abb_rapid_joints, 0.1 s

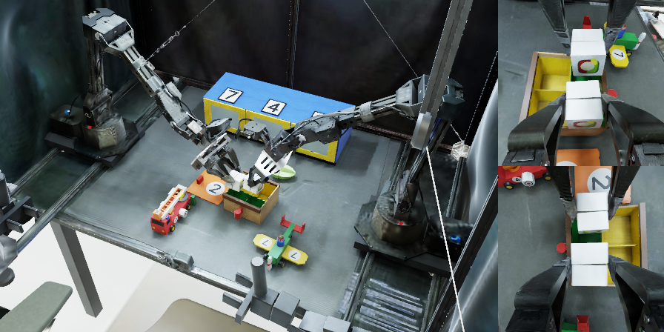R joints 10 -9 39 -3 25 23, -68 -88 126, -8 54 -84, 98 -12 -16, 37. L joints -4 11 39 15 -22 -21, -58 -25 102, -17 -86 -49, -98 10 16, 37. Camera -963 -468 1076, 67 30 -68, 41 -91 0
T_ROB_R: MoveAbsJ [9.8,-9.0,39.5,-3.1,25.5,22.7], vmax, fine, tool0;
T_ROB_R: g_MoveTo 36.7;
T_ROB_L: MoveAbsJ [-4.0,11.2,38.9,15.1,-21.8,-21.2], vmax, fine, tool0;
T_ROB_L: g_MoveTo 36.8;

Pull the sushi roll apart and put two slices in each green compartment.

T_ROB_R: MoveAbsJ [11.1,-7.1,41.3,-5.2,23.8,25.1], vmax, fine, tool0;
T_ROB_R: g_MoveTo 0.0;
T_ROB_L: MoveAbsJ [-4.7,12.8,37.4,15.1,-23.0,-20.9], vmax, fine, tool0;
T_ROB_L: g_MoveTo 0.0;
